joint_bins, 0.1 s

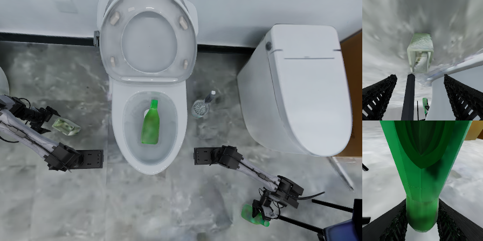R joints -121 181 105 10 63 63, -368 -628 154, -86 31 -42, 33 94 2, 45. L joints 51 155 77 -30 6 -9, 200 522 172, -11 -32 -94, 87 -49 7, 94. Camera 2 3 1309, 18 -16 -97, -3 -99 16

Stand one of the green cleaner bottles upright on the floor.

129 130 127 126 120 125 0 128 128 128 128 128 128 254
